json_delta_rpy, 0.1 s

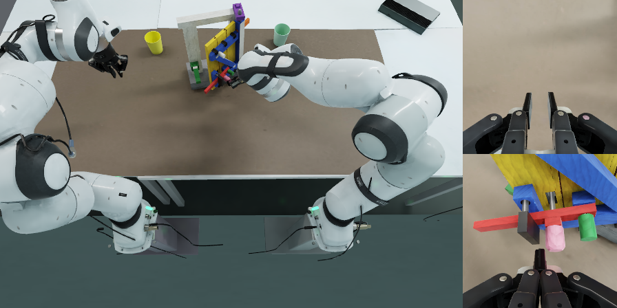R 477 5 146, 28 61 -74, 74 -63 -23, 0. L 451 424 235, 9 1 -100, 8 -100 0, 22. Camera -226 3 1034, 40 0 -92, -1 -100 0

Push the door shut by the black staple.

{"right": {"position": {"x": -1.9, "y": 1.6, "z": -0.4}, "rotation": {"roll": -2.0, "pitch": -2.1, "yaw": 0.3}}}
